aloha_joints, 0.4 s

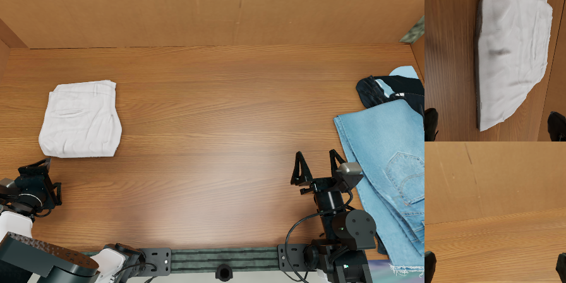R joints 4 1 1 -1 -3 11, 241 -229 205, 100 10 0, 9 -98 -20, 88. L joints 64 85 39 -13 42 -40, 239 480 103, 78 5 -63, 63 0 78, 79. Camera 59 34 801, 35 -1 -94, -3 -100 0
[1.120, 1.479, 0.684, -0.234, 0.741, -0.692, 0.90, 0.063, 0.010, 0.014, -0.015, -0.052, 0.196, 1.00]

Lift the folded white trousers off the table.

[1.156, 1.526, 0.743, -0.244, 0.786, -0.716, 0.89, 0.063, 0.010, 0.014, -0.015, -0.052, 0.196, 1.00]
